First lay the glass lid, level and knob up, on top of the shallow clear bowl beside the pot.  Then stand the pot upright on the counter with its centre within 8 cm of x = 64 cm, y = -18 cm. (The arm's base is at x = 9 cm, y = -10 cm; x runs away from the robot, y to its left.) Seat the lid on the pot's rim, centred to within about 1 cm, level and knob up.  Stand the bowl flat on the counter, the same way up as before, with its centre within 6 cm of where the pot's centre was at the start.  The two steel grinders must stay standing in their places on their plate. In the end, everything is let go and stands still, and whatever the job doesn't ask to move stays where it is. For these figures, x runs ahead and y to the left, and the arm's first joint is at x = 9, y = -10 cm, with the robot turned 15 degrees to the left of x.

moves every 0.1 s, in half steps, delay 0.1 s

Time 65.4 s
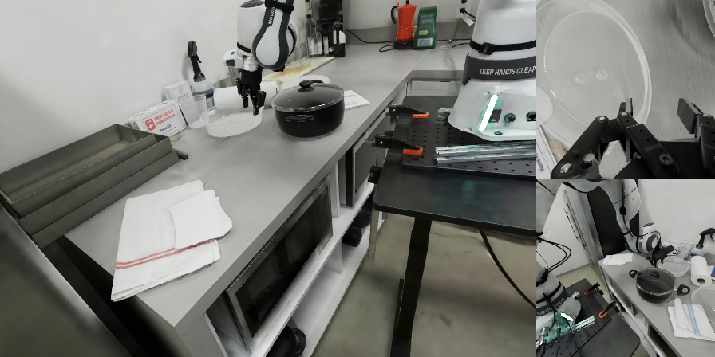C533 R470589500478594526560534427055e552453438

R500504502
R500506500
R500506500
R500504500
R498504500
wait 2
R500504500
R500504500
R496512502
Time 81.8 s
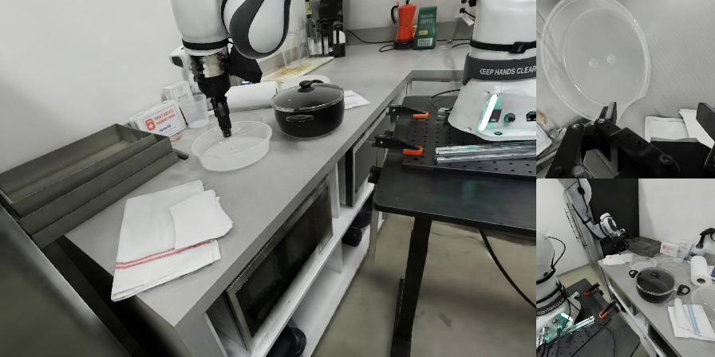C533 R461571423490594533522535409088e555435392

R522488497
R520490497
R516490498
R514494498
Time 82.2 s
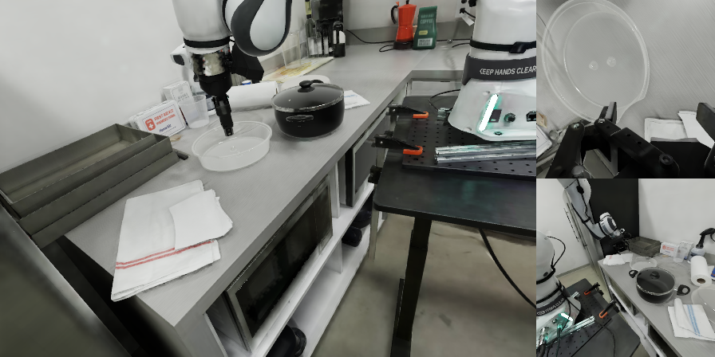C533 R462570423491594533522535409088e556434392

R512494498
R512496498
R510496498
R510496498
R510494498
R510494498
R510494498
R510496498
R510496498
R508496498
R508496498
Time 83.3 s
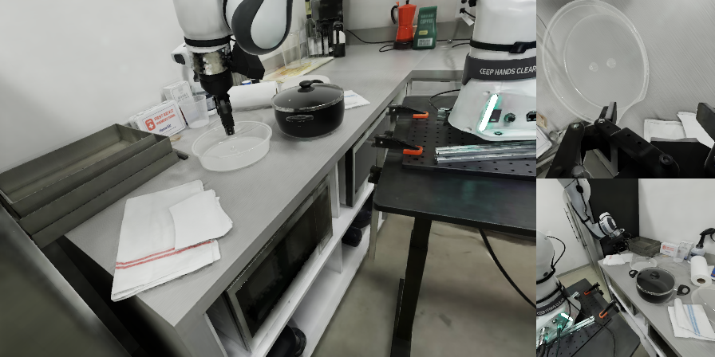C533 R463570423491594533522534409088e556433392

R506496498
R506496498
R504498498
R504498498
R504500498
R504500498
R504498498
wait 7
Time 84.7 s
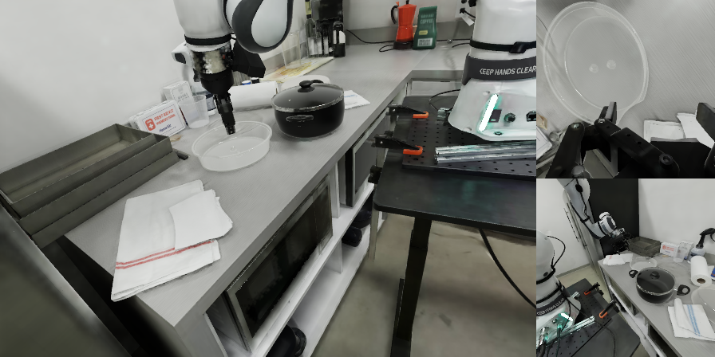C533 R463569423492594533522534409088e557433392

hold
hold
hold
hold
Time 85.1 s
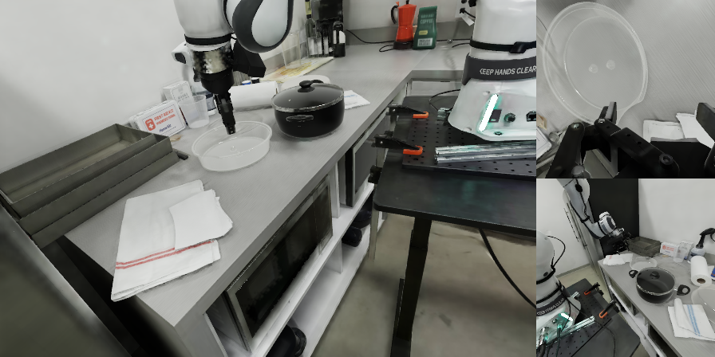C533 R464569423492594533522534409088e557433392

hold
hold
hold
hold
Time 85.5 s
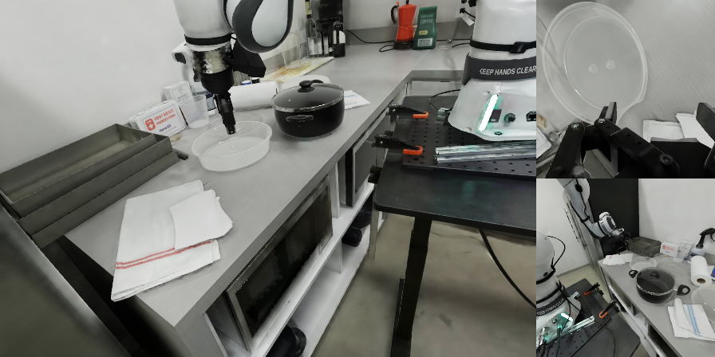C533 R464569423492594533522534409088e557433392

done
